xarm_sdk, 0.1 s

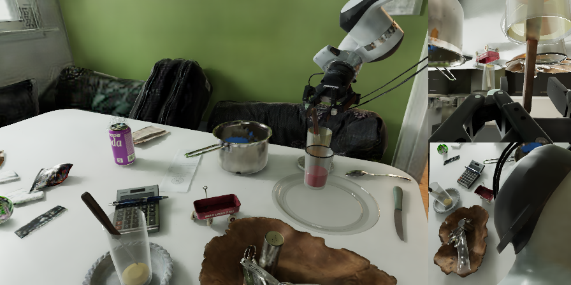R 608 -94 164, -15 84 -52, -98 -18 0, 50. Camera 229 557 428, 71 -56 -43, -63 -78 -3
arm.set_servo_cartesian([608.0, -93.6, 163.9, -179.5, 59.0, -79.2])
arm.set_gripper_position(481)

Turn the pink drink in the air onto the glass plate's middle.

arm.set_servo_cartesian([607.1, -95.7, 167.7, -179.9, 59.2, -79.3])
arm.set_gripper_position(482)
